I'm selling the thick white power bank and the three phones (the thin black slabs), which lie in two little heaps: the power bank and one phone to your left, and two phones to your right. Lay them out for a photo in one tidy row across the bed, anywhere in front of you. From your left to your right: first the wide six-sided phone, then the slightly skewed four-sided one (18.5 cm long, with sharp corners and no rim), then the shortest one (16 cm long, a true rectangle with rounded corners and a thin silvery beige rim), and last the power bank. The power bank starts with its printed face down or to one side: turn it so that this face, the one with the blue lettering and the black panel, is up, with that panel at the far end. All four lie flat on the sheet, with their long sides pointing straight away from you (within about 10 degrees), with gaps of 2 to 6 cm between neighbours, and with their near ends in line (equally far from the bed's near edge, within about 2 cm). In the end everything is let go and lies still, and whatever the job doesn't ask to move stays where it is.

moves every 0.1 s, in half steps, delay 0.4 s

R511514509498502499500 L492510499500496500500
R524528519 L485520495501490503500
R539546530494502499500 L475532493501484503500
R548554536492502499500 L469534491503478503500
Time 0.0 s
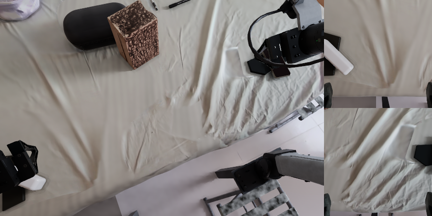C569 R570598328481586547592499539098 L423599259480587545591500541099

R545556542494500499500 L463532490506476507500
R543558543494498499500 L458532491506474507500
R543558543496496500500 L456534492507474509500
R544556545496496500500 L453532493507472509500
R544558545495496502500 L455534493507472509500
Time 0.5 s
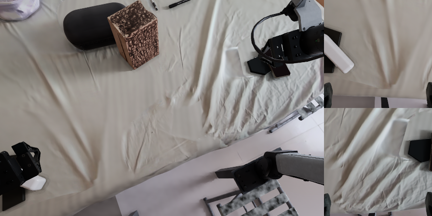C569 R578606333484589544594499534098 L420607258477588542588500548099

R546558544495498502500 L453532493507472509500
R547560542495498502500 L453532493507472509500
R545560542495498502500 L453532493507472509500
R545560542493498501500 L453532493507472509500
R545560542493498501500 L451532492507470509500
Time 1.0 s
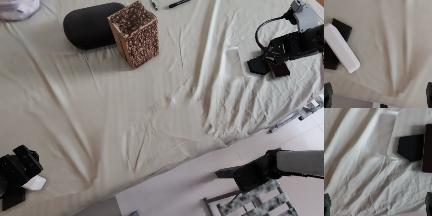C569 R589618342487591540595500532098 L413616256469587538580502561099

R546560540493498501500 L452532490506470511500
R546558540496500500500 L451532492506470511500
R548556540496500500500 L452534490506470511500
R549554543496500500500 L449536491507470509500
R551554544494500499500 L449538491505470509500
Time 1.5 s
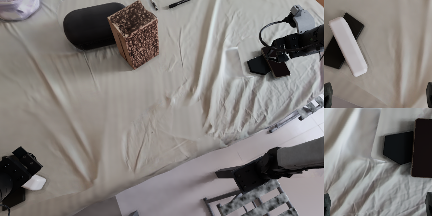C569 R599630350489593535596501529098 L406626255461586533569503572099

R554550547496500500500 L449540491505470509500
R554548546496500498500 L449542491505472509500
R552546540496502498500 L450540489503472508500
R538532528 L460526491503478508500
R533528523496500498500 L466520494503480508500
